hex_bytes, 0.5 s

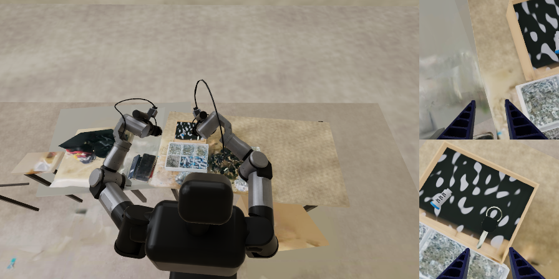R -43 1109 670, -23 85 47, 91 1 42, 41. L -287 1105 663, 16 87 47, 95 -1 -30, 33. Camera 1246, 1 87 48, 100 -1 0

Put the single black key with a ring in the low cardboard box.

80D8067ED7FC8057F7977800800800800800800AD4
